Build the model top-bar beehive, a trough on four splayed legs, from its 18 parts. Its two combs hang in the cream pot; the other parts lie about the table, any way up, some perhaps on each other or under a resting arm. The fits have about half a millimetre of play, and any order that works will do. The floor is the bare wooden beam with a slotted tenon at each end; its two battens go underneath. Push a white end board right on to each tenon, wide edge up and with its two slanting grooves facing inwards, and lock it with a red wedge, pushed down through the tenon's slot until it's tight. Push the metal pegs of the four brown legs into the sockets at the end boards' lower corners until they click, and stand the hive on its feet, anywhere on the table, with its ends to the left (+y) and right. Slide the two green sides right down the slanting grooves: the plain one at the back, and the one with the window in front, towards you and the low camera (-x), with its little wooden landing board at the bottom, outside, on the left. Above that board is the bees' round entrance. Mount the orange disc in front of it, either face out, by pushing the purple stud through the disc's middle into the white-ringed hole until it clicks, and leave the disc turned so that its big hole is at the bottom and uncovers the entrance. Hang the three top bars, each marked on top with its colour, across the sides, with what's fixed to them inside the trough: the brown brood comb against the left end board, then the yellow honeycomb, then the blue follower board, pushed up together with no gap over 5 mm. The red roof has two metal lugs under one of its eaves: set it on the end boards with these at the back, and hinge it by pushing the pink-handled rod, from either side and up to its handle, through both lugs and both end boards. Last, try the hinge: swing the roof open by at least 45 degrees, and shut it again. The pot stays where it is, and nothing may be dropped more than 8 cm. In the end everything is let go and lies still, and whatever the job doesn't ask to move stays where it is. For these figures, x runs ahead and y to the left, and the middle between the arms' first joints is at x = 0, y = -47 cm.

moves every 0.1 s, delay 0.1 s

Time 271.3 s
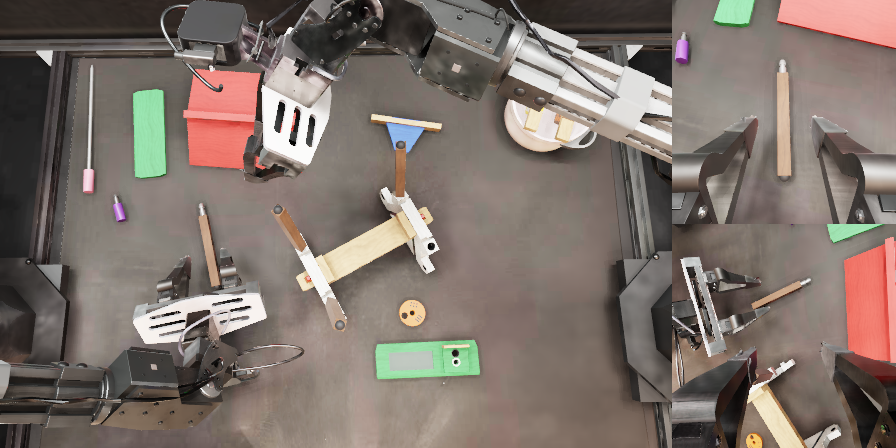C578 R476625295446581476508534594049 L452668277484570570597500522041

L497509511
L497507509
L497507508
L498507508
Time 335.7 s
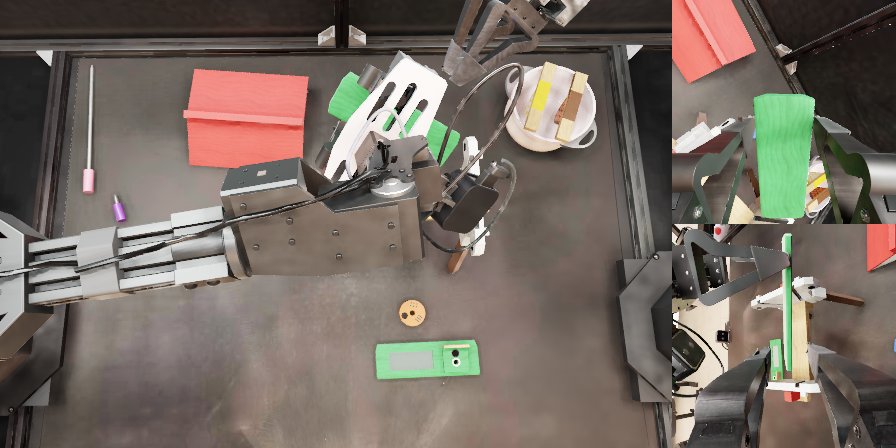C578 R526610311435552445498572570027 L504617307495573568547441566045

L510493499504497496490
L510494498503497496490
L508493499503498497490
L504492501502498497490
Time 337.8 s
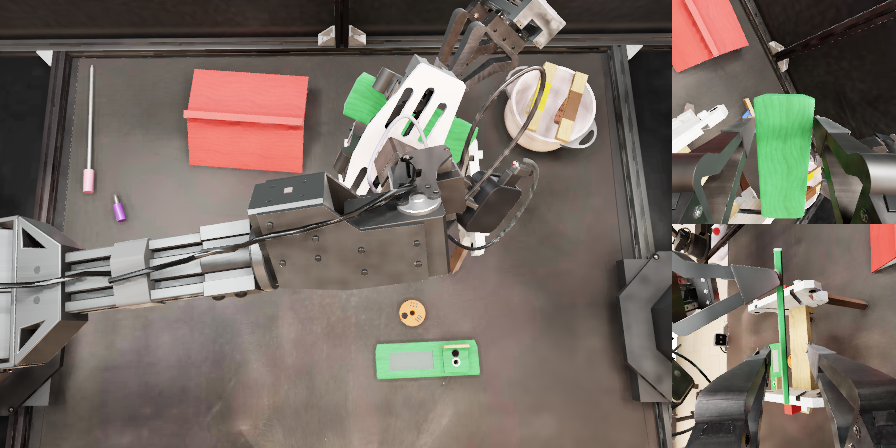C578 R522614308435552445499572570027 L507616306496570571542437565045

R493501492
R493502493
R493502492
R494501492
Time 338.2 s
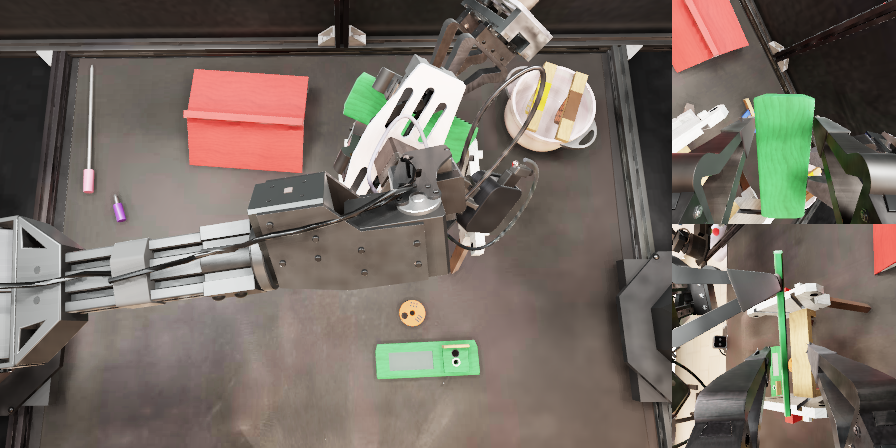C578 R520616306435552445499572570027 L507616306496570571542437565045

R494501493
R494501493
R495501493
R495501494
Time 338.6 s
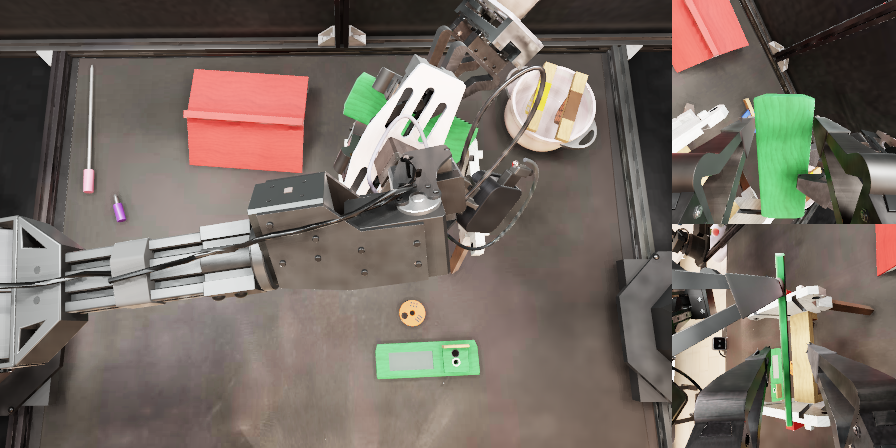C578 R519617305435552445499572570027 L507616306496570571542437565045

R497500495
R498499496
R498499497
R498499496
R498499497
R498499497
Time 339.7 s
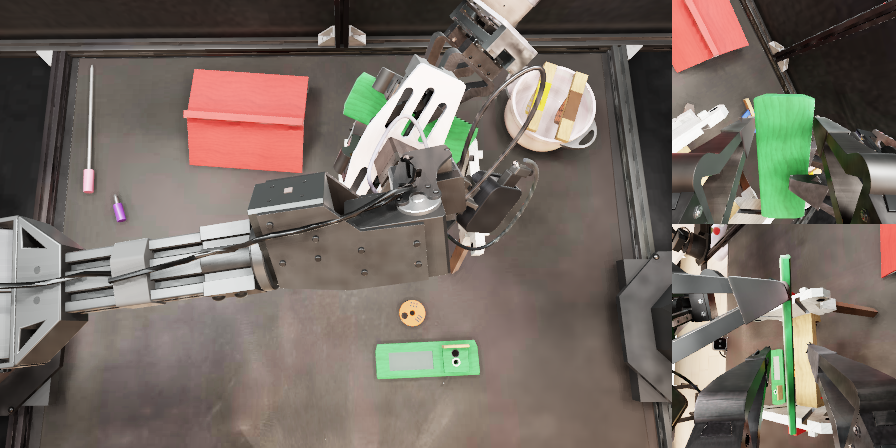C578 R518617304435552445498572570027 L507616306496570571542437565045

R500499500501499501473
R500500500501500500486
R500500500500500500495
R500499501500500500495
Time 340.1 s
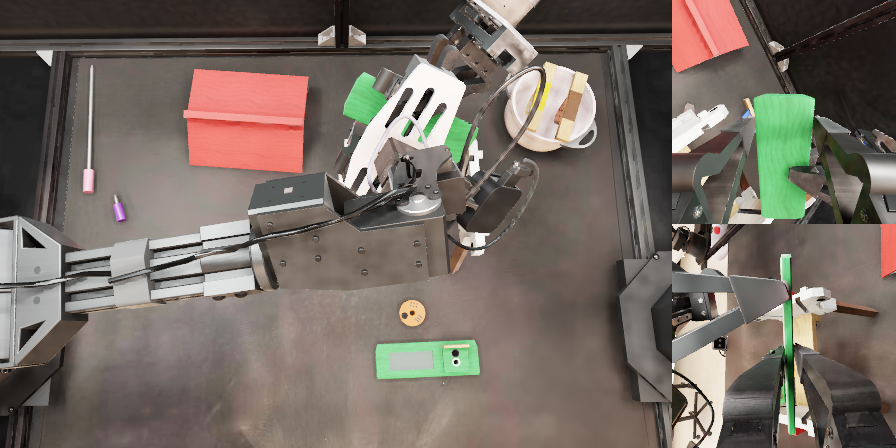C578 R518617304435552444498572570005 L507616306495570571542437565045

R500500500500500500495
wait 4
L500500500500500500514
L500500500500500500514
L499499500500500500512
hold
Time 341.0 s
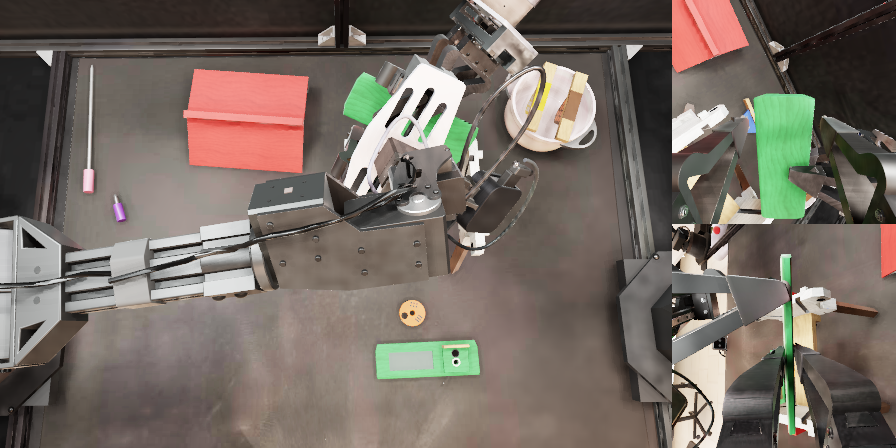C578 R518617304435552444498572570005 L507616306495570571542437565057

hold
L499498501
hold
L499495495
L500490490
L501481482
L502476476
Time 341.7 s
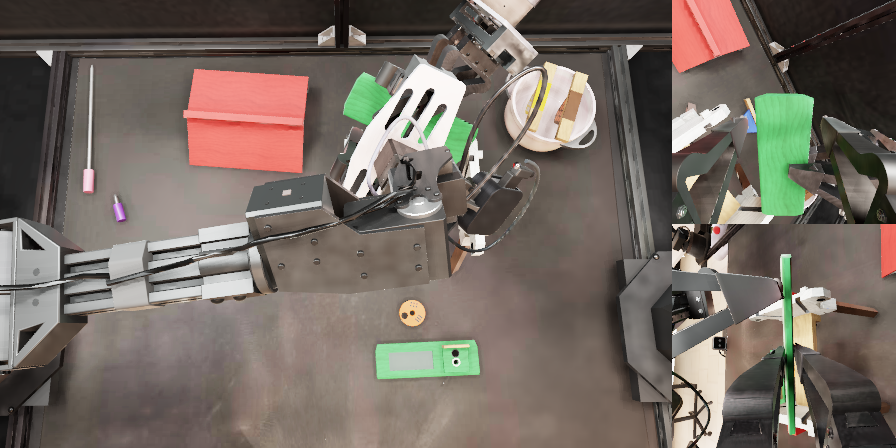C578 R518617304435552444498572570005 L507614305495570571542437565057

L502485482
L502495490
hold
L500502501
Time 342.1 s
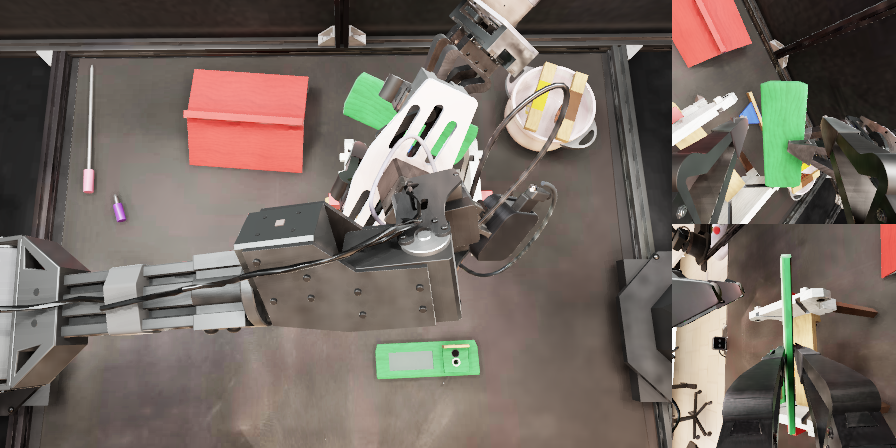C578 R518617304435552445498571570005 L508609299496571571542437565057

L500502502
hold
hold
hold
hold
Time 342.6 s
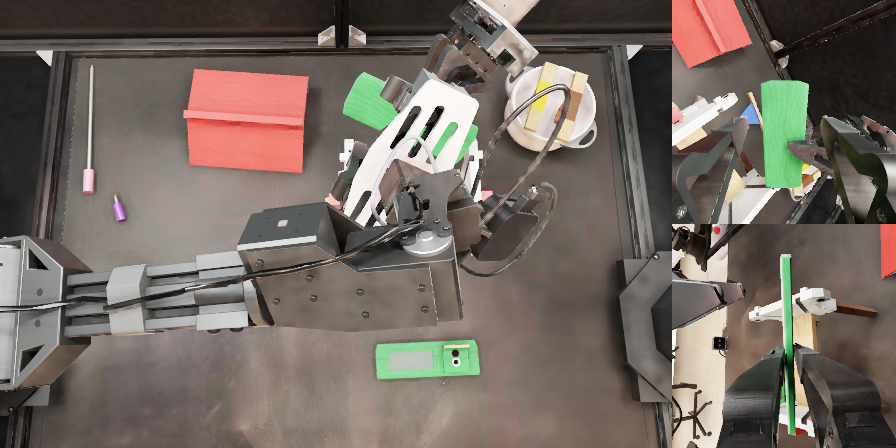C578 R518617304435552445498571570005 L508609300496570571542437565057

hold
R500499499503498497495 L496494492499501500500
R501500499506495493495 L492489483497502499500
R501500498510493489495 L479493480492504498500
R501500497511492487495 L468495478488507495500
R501502498507494490495 L474496485490506495500
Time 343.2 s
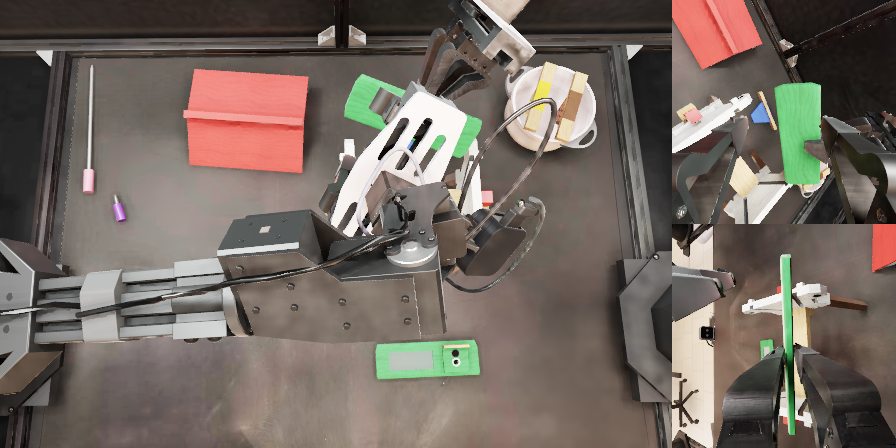C578 R518616304445564447500563577005 L502609295499575566545442568057

R501503499506495490495 L472500488490506495500
R501502500508495490495 L467506487488507496500
R501503499507494490495 L468505489488505496500
R501502498508494490495 L466505489487505495500
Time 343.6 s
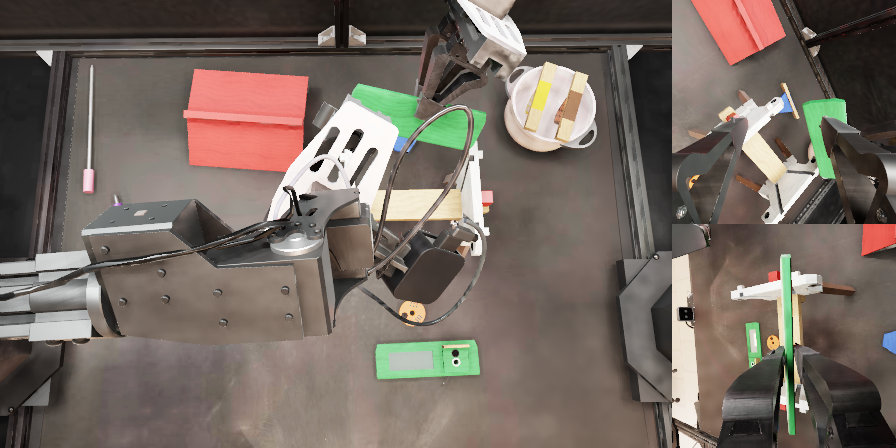C578 R519615303455574450500556583005 L493610290507583555548448571057

R501503499508494489495 L463509486486507495500
R501502500507495491495 L466508488488506496500
R501503500506496491495 L466508488487506496500
R502503501506497492495 L464511485486507496500
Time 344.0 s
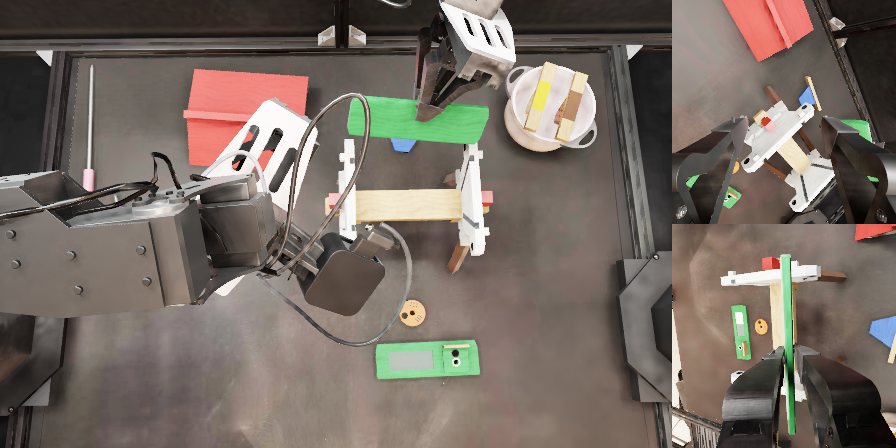C578 R519615303467583455500548588005 L482612286516589542551456574057

R501503500505497493495 L468510487487506496500
R500506497504497494495 L470511488488506497500
R500509497503498495495 L472511487489505498500
R500511496502499496495 L474511489489504498500
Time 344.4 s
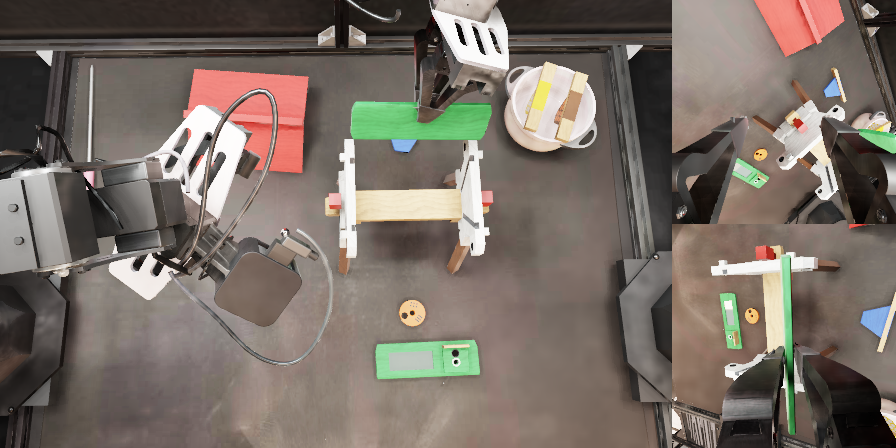C578 R519616302474587458499543590005 L471614282523593528555464575057

R500508497501500497495 L484508492493503499500
R501511497 L487508493494502499500
R501512496 L487508492494503499500
R501512495 L487508493493502499500
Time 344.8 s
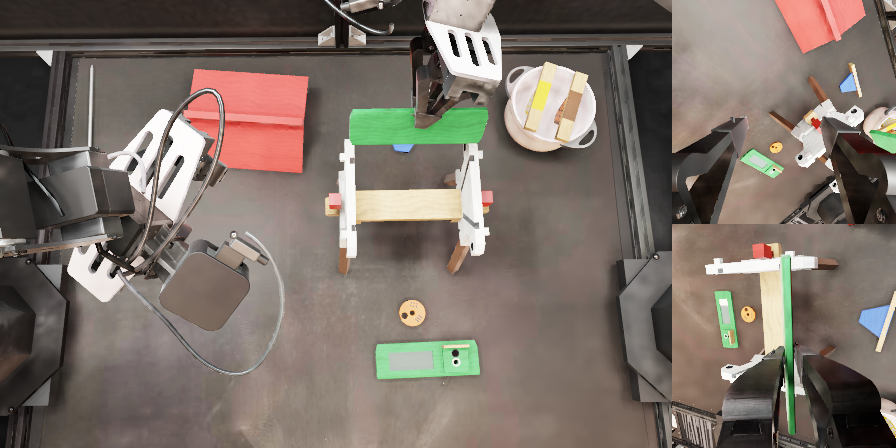C578 R519618302475588459499542591005 L465615280526594521557468575057

R501510495 L489508495494502500500
R502507497 L492508496496501500500
R502505498 L493507495496501500500
R502502498 L493507494496501500500
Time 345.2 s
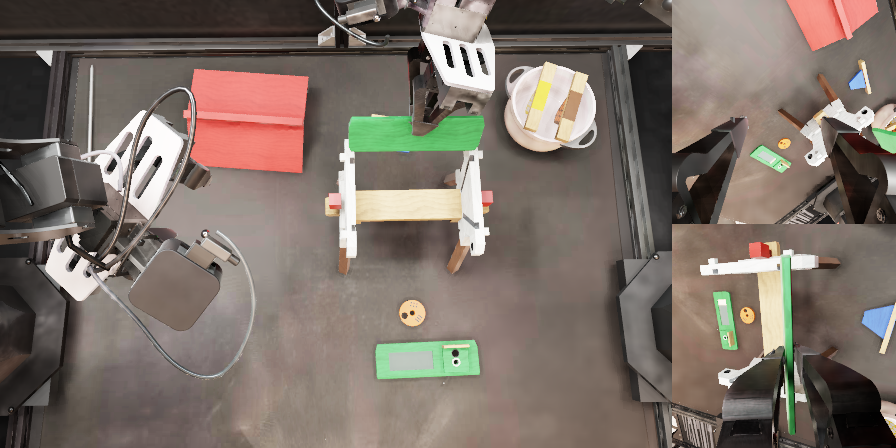C578 R519620301475588459500542591005 L462616279527595517558470576057

R502503497 L492508494495501500500
R502502498 L492508495495502500500
R502502498 L494507496496501501500
R501501498 L497506497
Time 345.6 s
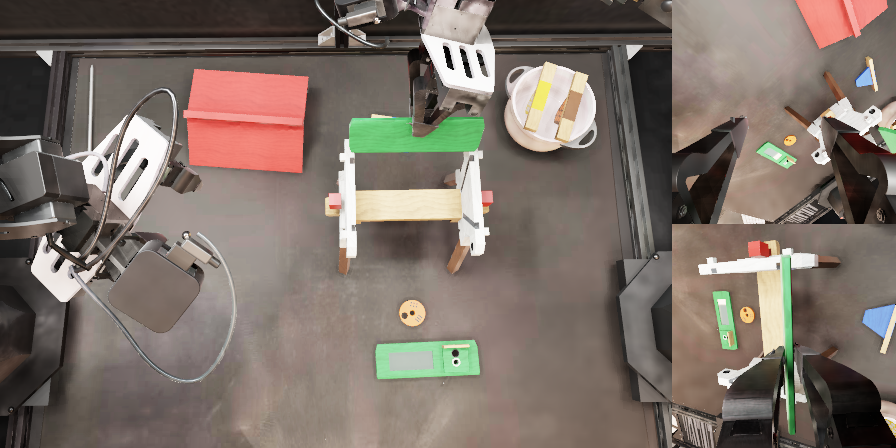C578 R519621301476588459500542591005 L460616278529595513559471576057

L499506497
L499506497
R501498500 L499507497
R501498500 L499507497
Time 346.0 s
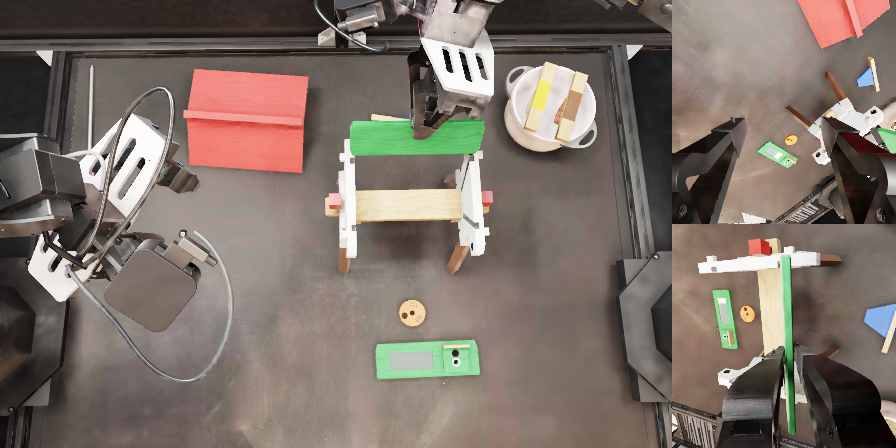C578 R519621301476588459500542591005 L460617278528595513559472576057

L499505498
L500504499
L501503499
L500502500
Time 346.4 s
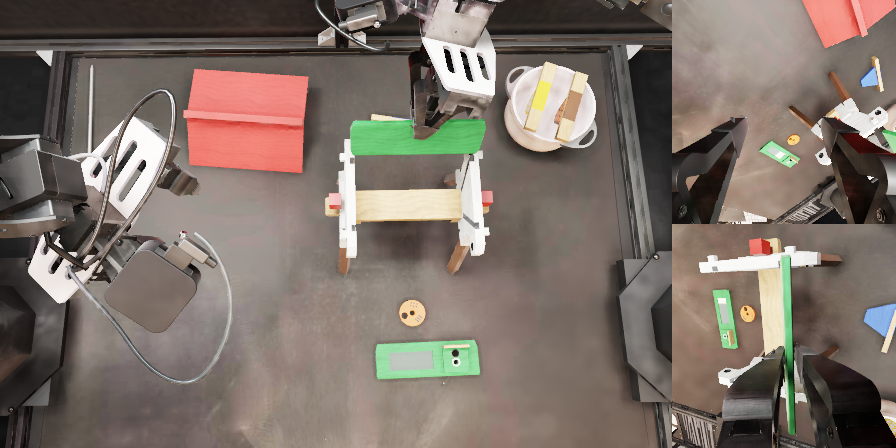C578 R519621301476588459500542591005 L460617277528595512559473576057

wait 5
R500501498500499500495
R499502497501499501495
R499502498
R498500497
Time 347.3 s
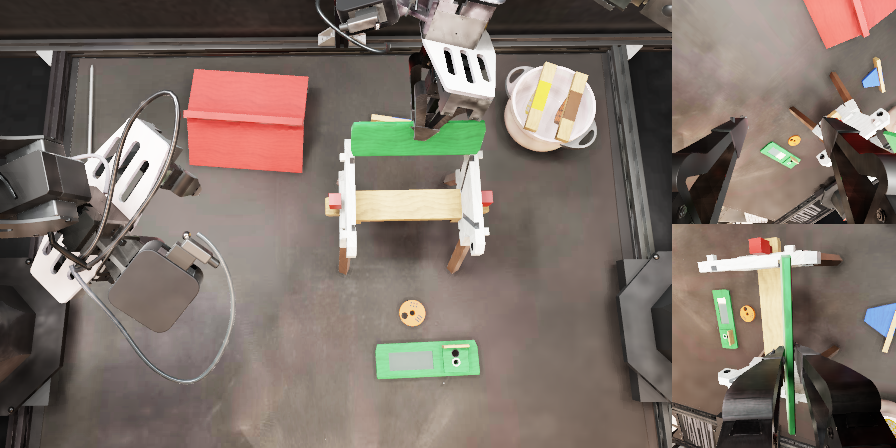C578 R519621300476588459500542591005 L460618277528595511559474576057

R498501497
R499503497
R499503497
R499503498
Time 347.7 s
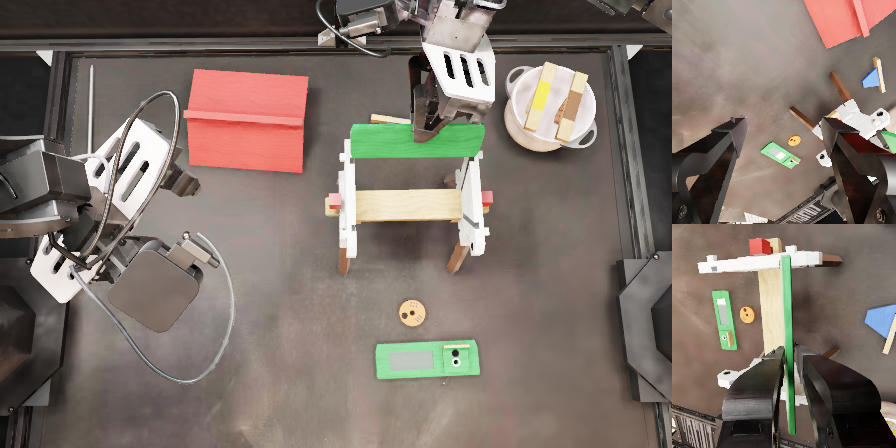C578 R519622300476588460500542591005 L460618277528595511559474576057

R499502497
R499502498
R499502498
R499502498
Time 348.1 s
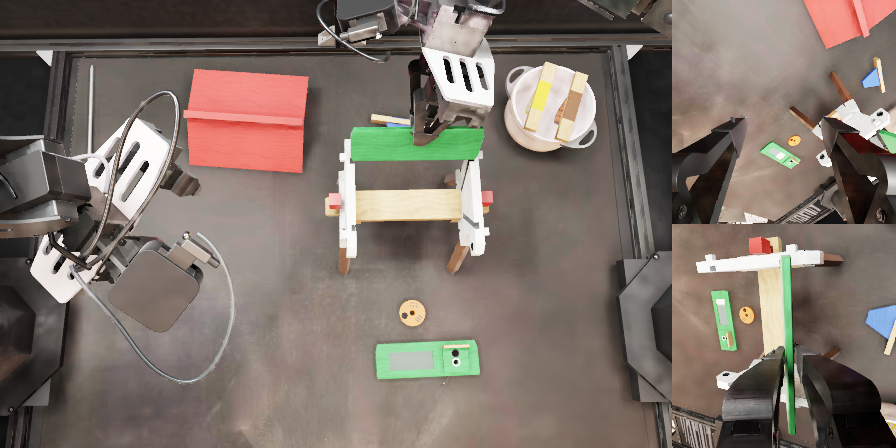C578 R519623299475588460500542591005 L460618277528595511559474576057

R499500498
R499500498
R498499498
hold
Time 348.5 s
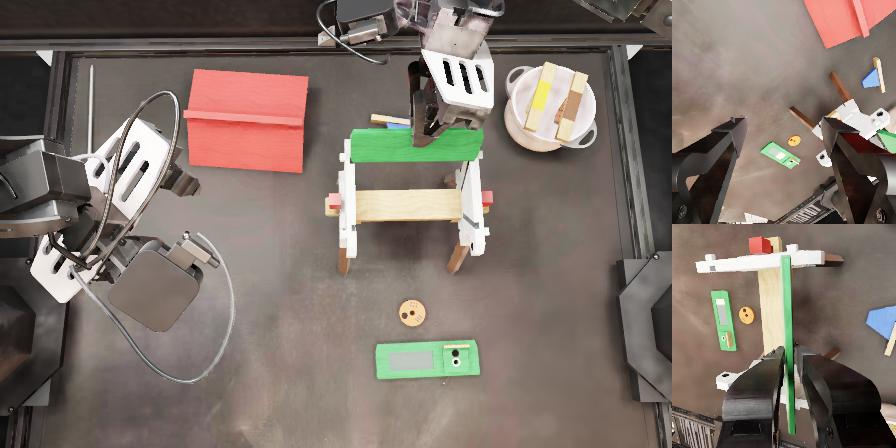C578 R519623299476588460500542591005 L460618277528595511559474576057

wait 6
R500501501
R500503502
R499502503
R500503503
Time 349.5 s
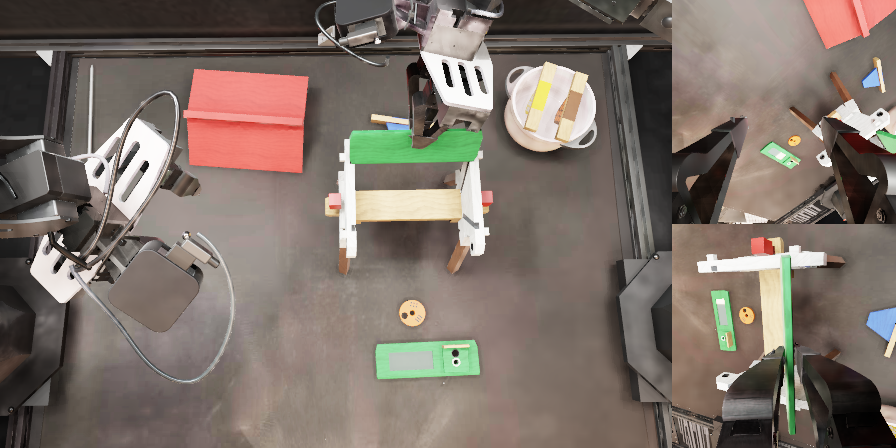C578 R519623299475588460499541591005 L460618277527595511559474576057

R500504504
R500504504
R500504503
R500505502
R500506501
R501507499
R501509498
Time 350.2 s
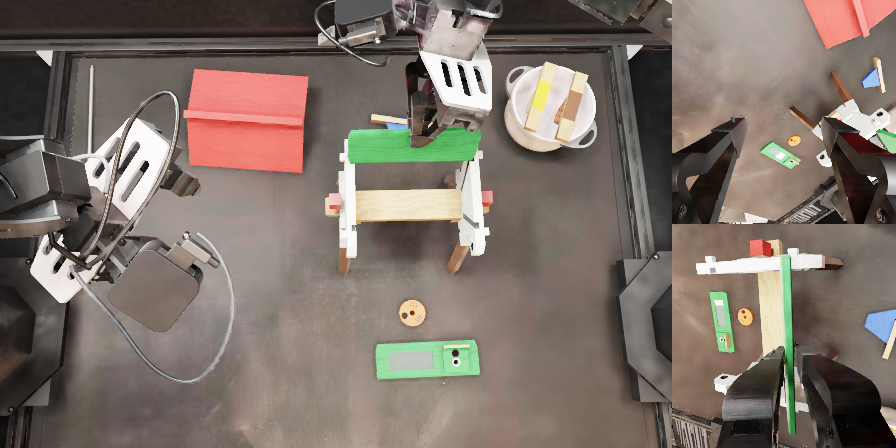C578 R519624299475588460499541591005 L460618277527595511559474576057

R501509497
R500506498
R501505499
R501505500
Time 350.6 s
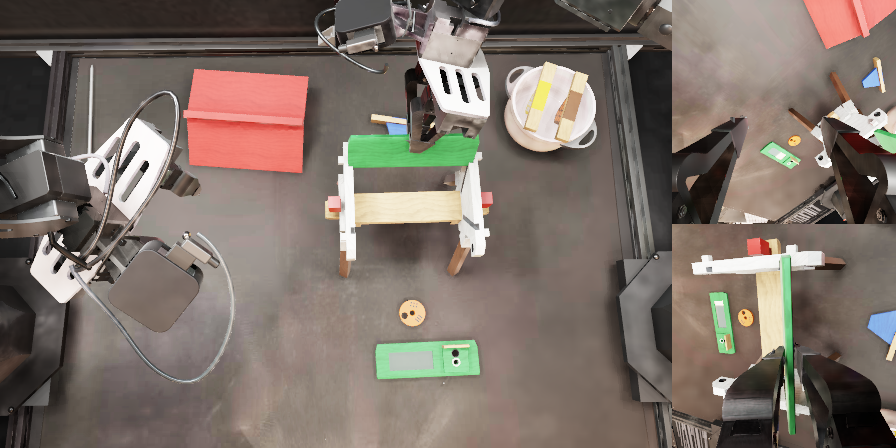C578 R518625298475588460499541591005 L460618277527595511559474576057

R502504500
R502505501
R502504500
R500504500
R501504501
R501503501
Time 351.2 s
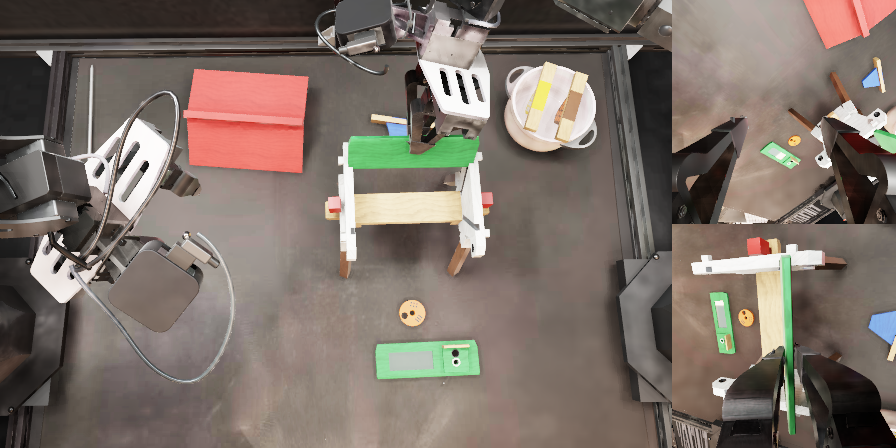C578 R519625298475588460499541591005 L460618277527595511559474576057

R501503501
R501503501
R500504499499500498495
R500504498499499498495
R500507497
R500509497
R500511496
R500510496
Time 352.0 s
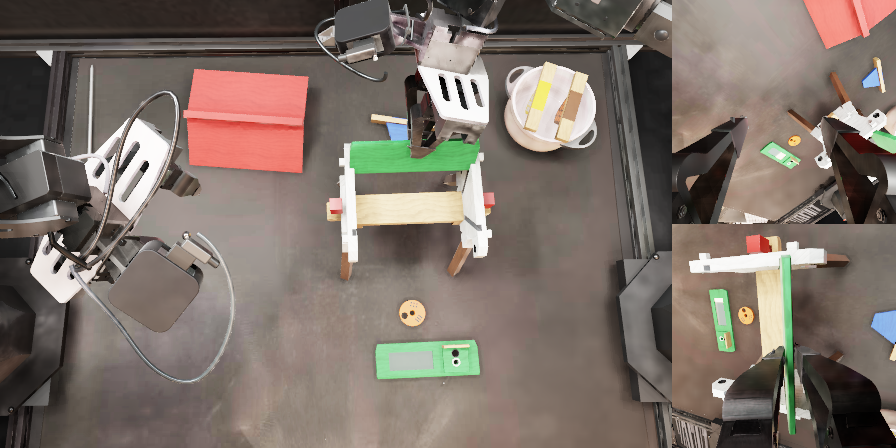C578 R519627297477588459498541591005 L460618277527595511559474576057

R499509496
R499507497
R499507497
R499508497
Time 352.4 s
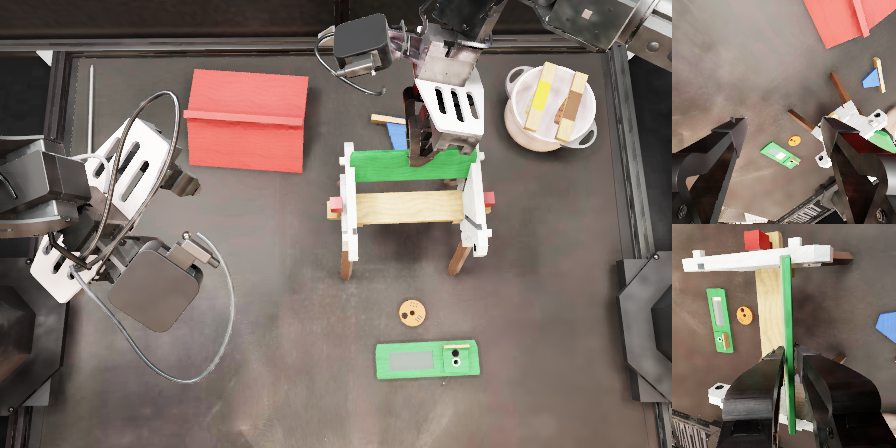C578 R519630296477588459498542591005 L460618277527595511559474576057

R499506497
R500506497
R499506497
R499505497
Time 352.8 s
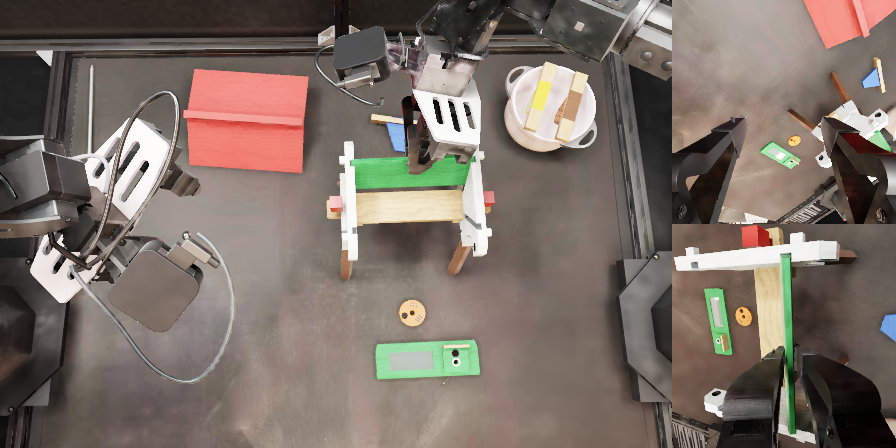C578 R519633295478588459499542591005 L460618277527595511559474576057

R499505498
R500505497
R500504498
R499503497
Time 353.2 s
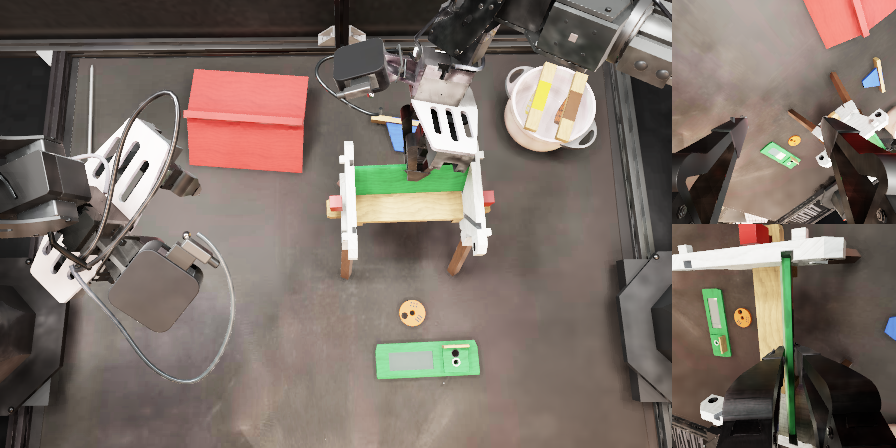C578 R519636293478588459498542591005 L460618277527595511559474576057

R500502498
R500502499
R500503499
R500504498
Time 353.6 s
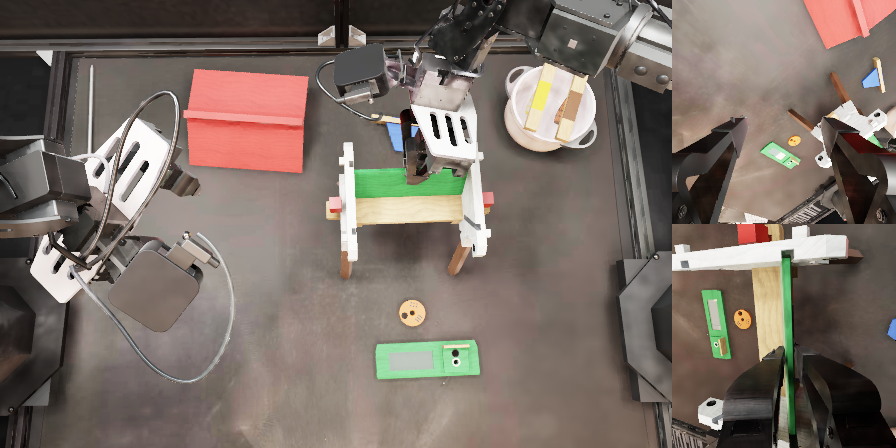C578 R519636293477588459499542591005 L460618277527595511559474576057

R500505498
R500505498
R500505499
R500504499
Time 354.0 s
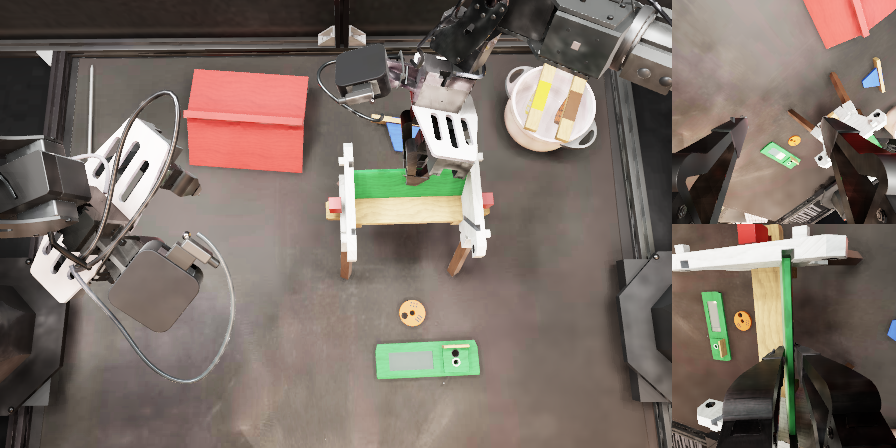C578 R519636293476588459499542591005 L460618277527595511559474576057

R501504498
R500504499
R500504499
R500504499
R500504499
R500503499
R499500500500500500495
R500501500500500500514
R500501499500500500513
R500501500500500500510
R499498499
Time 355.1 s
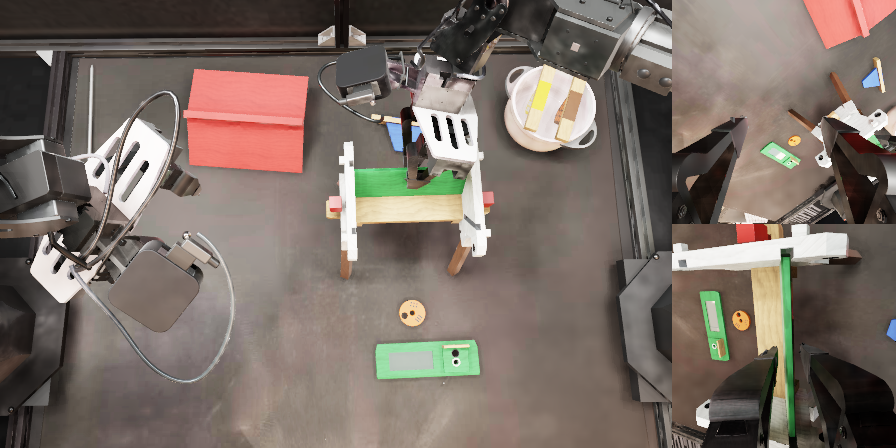C578 R519637293476588460499541591016 L460618277527595511559474576057

R499498499
R499498499
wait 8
R503484505
R507468510501499499500
R509459492507496497500
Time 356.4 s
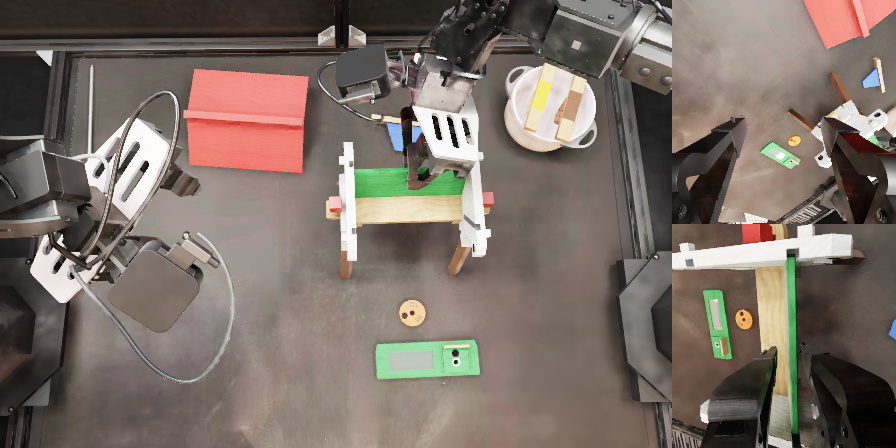C578 R519633293478588458497542591017 L460618277527595511559474576057

R509457475513494495500
R505470460516492495500
R503485456516490496500
R505498464513492495500
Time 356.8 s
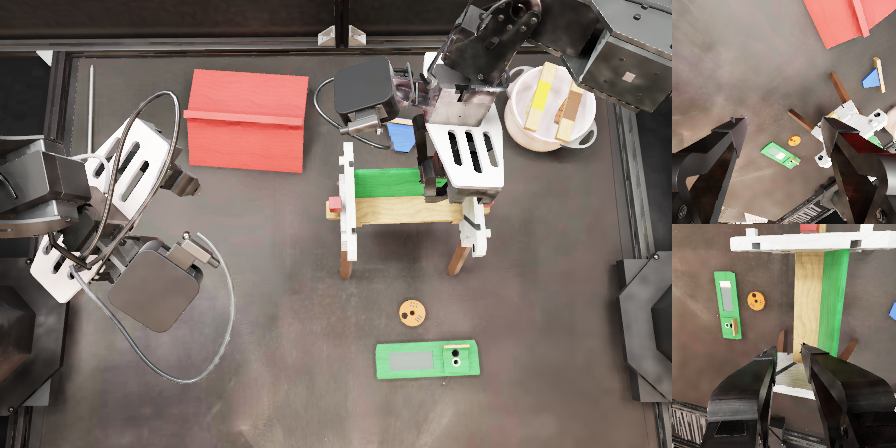C578 R522623281486595471491528596017 L460618277527595511559474576057

R504512471511494496539
R504523474511495496539
R503529476511495496526
R502534479509495496508
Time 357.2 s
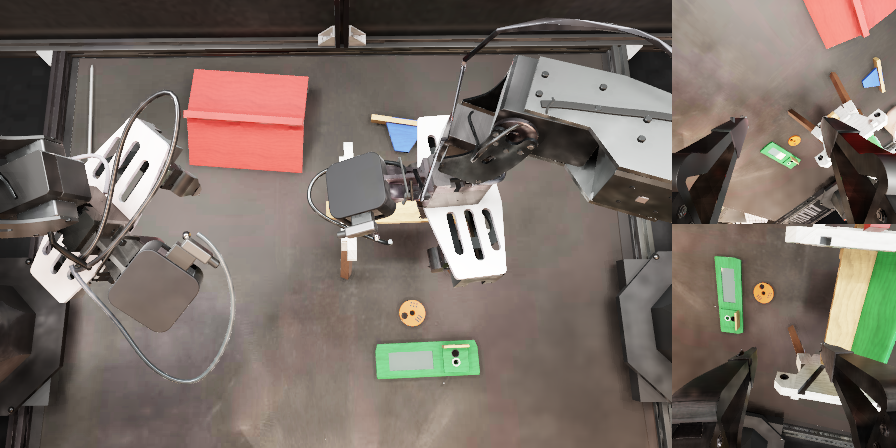C578 R523629270493598483485516598054 L460618277527595511559474576057

R502537482508495497500
R503539485507496497500
R502542486506497497500
R502545487506497497500
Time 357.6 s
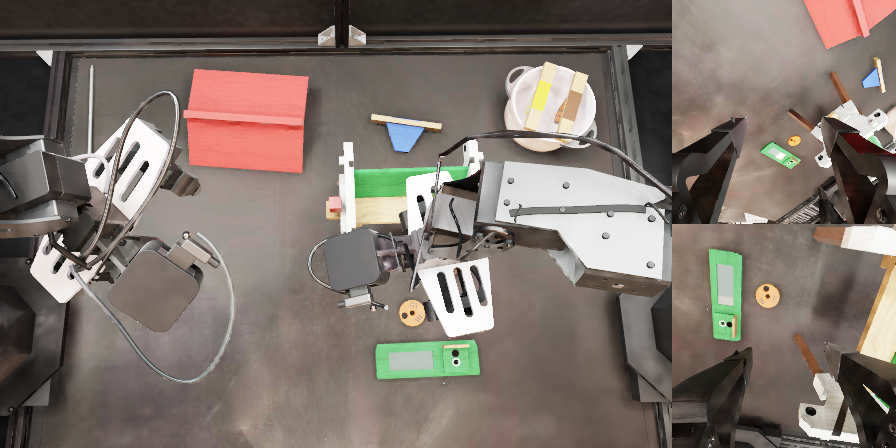C578 R523640263495599490480509598056 L460618277527595511559474576057

R503543489506498497500
R503530493504498497500
R503526494503498497500
R503526496503499497500
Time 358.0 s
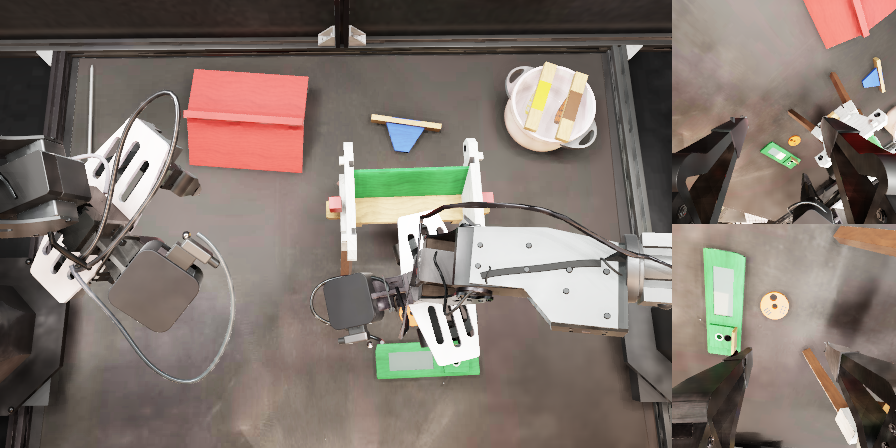C578 R523651259497600495477505597056 L460618277527595511559474576057

R503526495504499498500
R503524496503499498500
R503518498502499498500
R503515499
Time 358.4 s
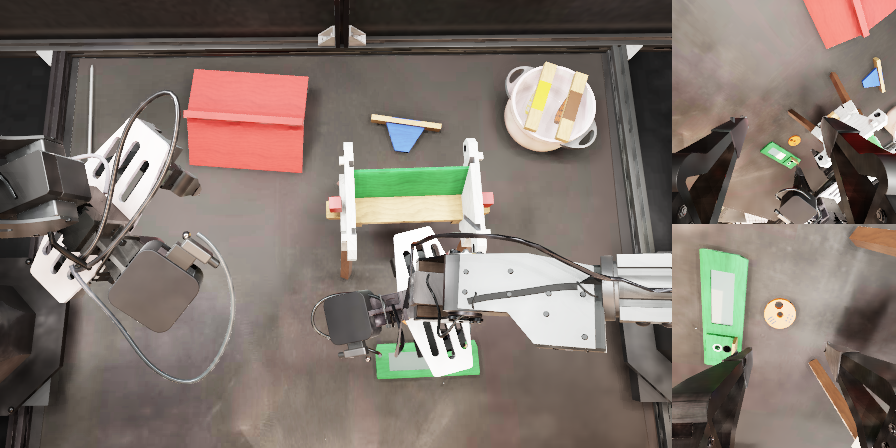C578 R523657257498600497476502597056 L460618277527595511559474576057

R504514499502500498500
R503514499502500498500
R503514499503499498500
R504514500502499498500
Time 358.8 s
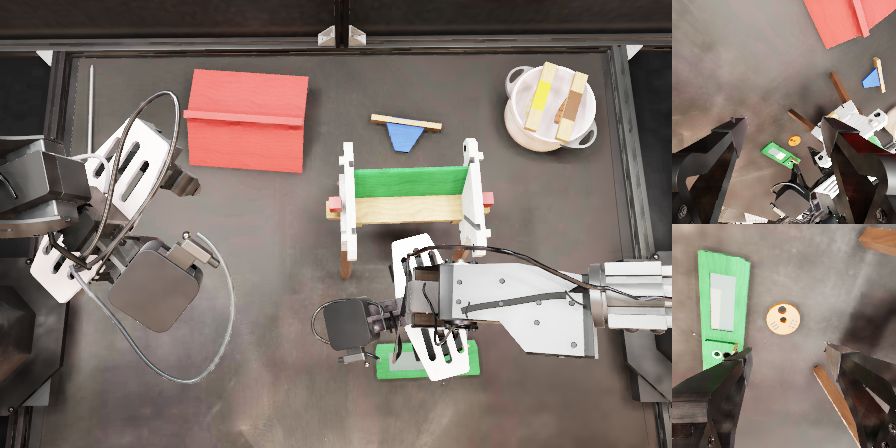C578 R523660256499600499476501597056 L460618277527595511559474576057

R504513499
R504511500
R502507501
R503506501
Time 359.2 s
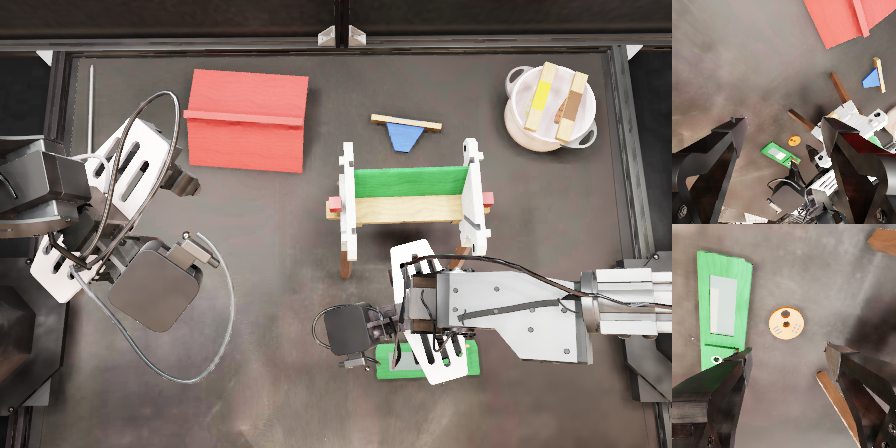C578 R523662255499600499475501597056 L460618277527595511559474576057

R503505502
R503505502
R503505502
R503504502
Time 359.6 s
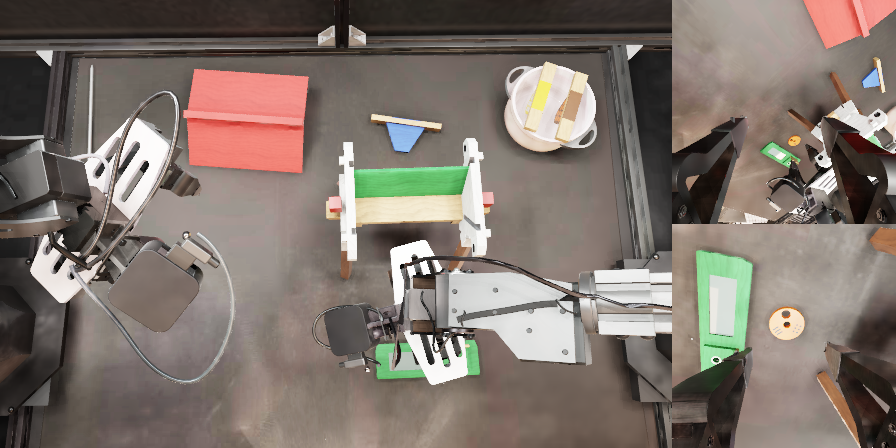C578 R524663255500600499475501597056 L460618277527595511559474576057

R502503501
R501502501
hold
hold
